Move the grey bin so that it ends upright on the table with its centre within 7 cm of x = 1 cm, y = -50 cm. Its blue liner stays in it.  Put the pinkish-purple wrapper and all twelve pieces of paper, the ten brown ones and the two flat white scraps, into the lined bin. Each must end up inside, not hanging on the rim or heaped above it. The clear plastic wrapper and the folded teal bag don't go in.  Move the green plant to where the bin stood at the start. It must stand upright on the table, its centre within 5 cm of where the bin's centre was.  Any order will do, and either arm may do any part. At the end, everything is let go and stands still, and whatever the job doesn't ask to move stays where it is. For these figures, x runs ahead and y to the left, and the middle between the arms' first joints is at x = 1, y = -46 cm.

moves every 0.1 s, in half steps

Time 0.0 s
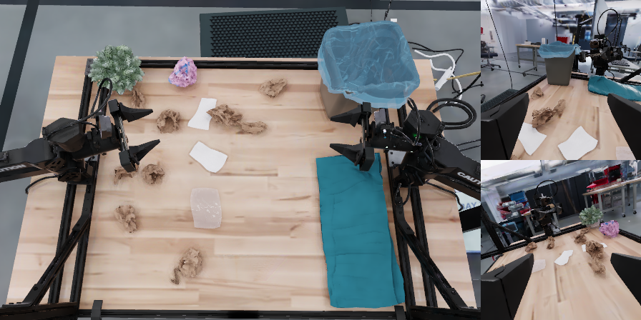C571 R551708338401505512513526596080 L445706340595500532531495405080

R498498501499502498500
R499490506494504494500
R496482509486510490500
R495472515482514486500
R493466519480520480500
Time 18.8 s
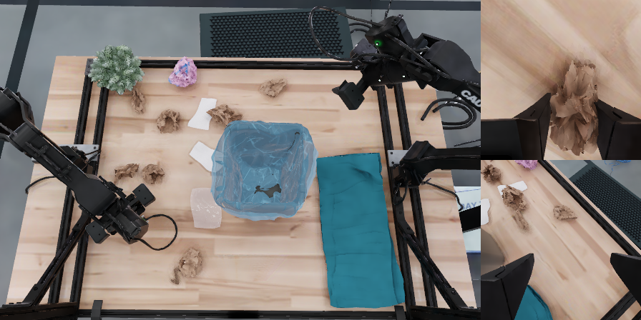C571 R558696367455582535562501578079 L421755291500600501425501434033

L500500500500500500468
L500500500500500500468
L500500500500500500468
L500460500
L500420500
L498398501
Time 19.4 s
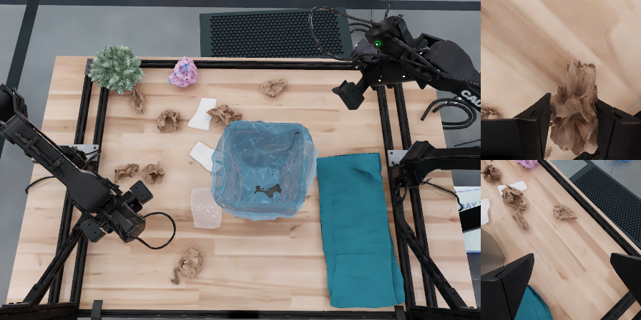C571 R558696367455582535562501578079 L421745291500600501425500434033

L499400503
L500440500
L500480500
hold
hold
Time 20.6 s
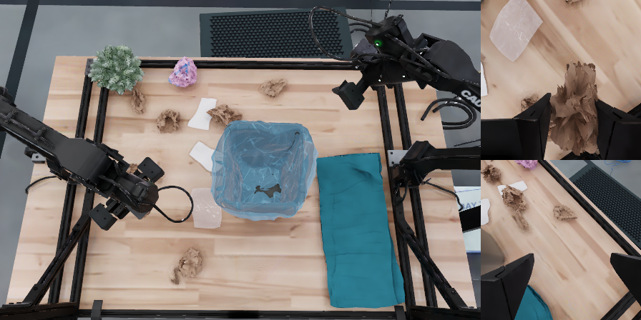C571 R558696367455582535562501578079 L438719296514599493435504424032

L586422519488484481490
L587422521487482480490
L587422521487482480490
L587424521488482481490
L588422520488484481490
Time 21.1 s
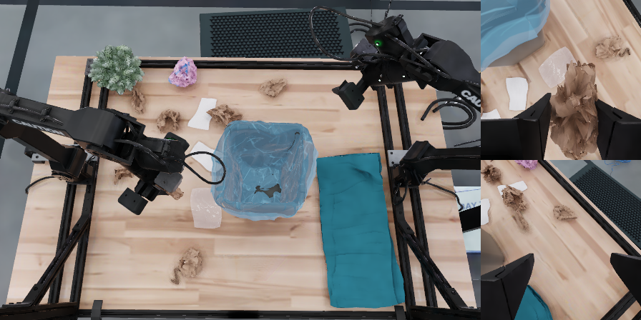C571 R558696367455582535562501578079 L458702301530595487446505416032

L580436518488484481490
L570448517488484481490
L566462515491486486490
L566466515493490488490
L566474515496492490490
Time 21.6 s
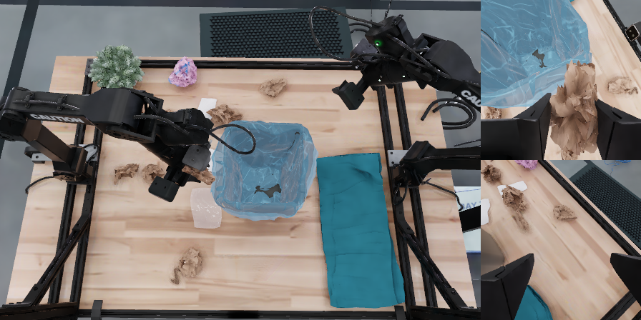C571 R558696367455582535562501578079 L476690305544589484458504410032

L566480515495494492490
L569484516495494492490
L570490517496494493490
L572494516496494493490
L571498515496494493490
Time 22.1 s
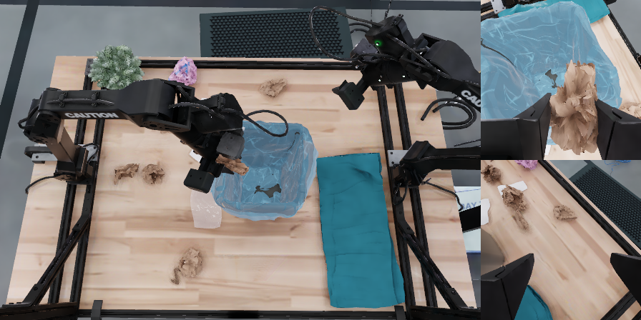C571 R558696367455582535562501578079 L494687309550585483463503407032

L569500516495492492490
L569504516495492492490
L565516513494492490490
L561530514494492490490
L547550511494490490490
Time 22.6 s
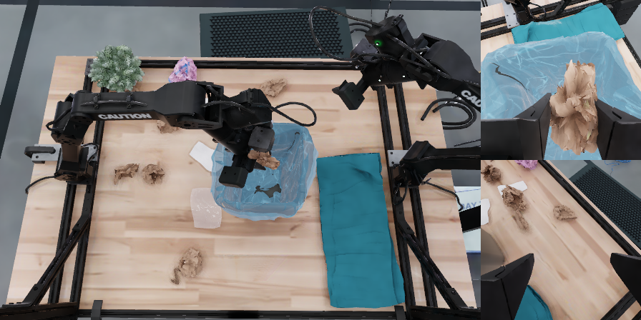C571 R558696367455582535562501578079 L512692313558579483470501405032

L536560508494490490490
L518538503497494495526
L506510501499498498526
L500494500502500499523
L501498502500500500506
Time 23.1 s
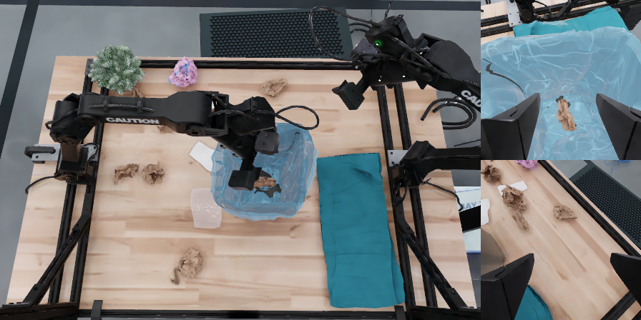C571 R558696367455582535562501578079 L515699313561577483474500403056

hold
hold
hold
L492462510500496500500
L483426518500492500500
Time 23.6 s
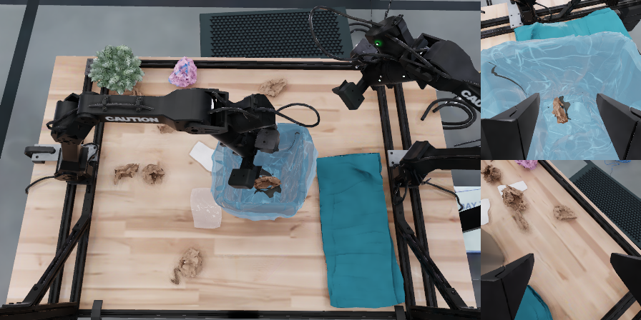C571 R559696367455582535562501578079 L515697314561577483474500403057

L471424537499478498513
L461442551499464498513
L455452559500460500518
L452450563499460503512
L470468538500476500507
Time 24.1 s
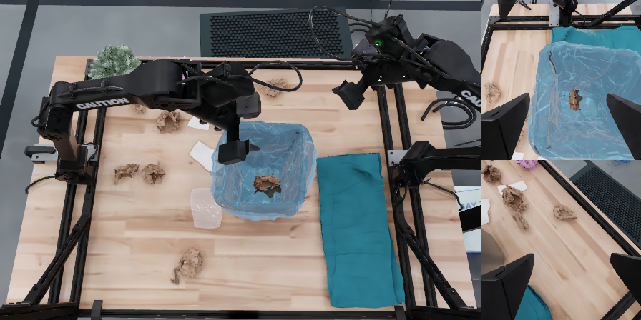C571 R559696367455582535562501578079 L506680326564577501501500400078

L490488514500492500500
hold
hold
hold
hold
L498508515499494503500
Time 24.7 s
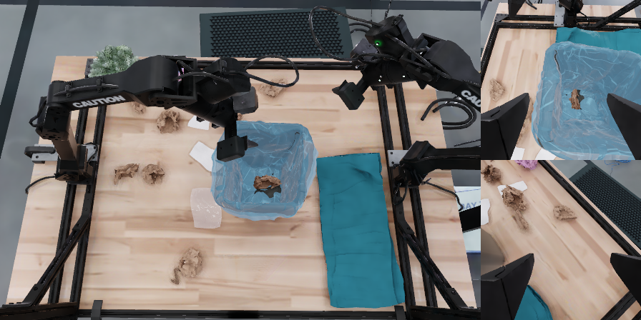C571 R559696367455582535562501578079 L504679328564577503505500400079

L489528554497480507500
L475558606492460514500
L453582650488442522500
L426596675485430526500
L395606682481422526500
